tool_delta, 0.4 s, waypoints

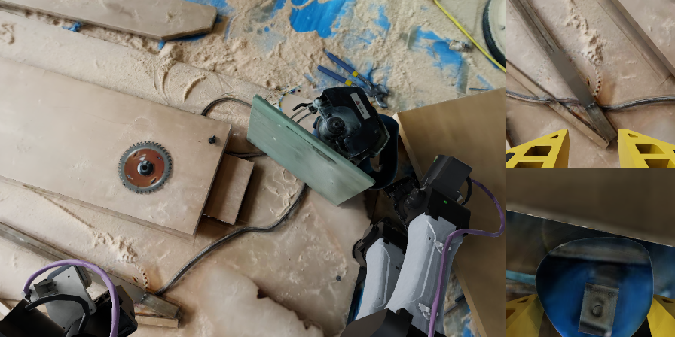R 356 755 120, 27 95 18, 45 4 -89, 65. L -241 564 -70, -23 91 34, 83 0 56, 29. Camera 769, 0 96 27, 100 0 0

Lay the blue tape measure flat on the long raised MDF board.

R501499500501499500459 L499500500500500501499
